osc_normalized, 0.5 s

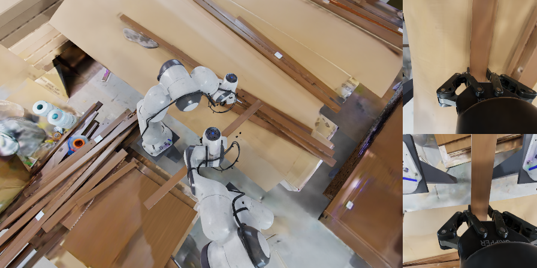R 124 10 491, -4 -2 -100, 10 99 -3, 49. L 493 165 352, 0 0 -100, 98 19 0, 50. Camera -43 -77 1602, 19 16 -97, 66 -75 0

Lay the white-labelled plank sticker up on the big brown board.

[-0.370, 0.070, -0.061, 0.000, -0.006, 0.020, 0.79, -0.007, -0.004, 0.081, -0.001, -0.001, -0.006, 0.78]
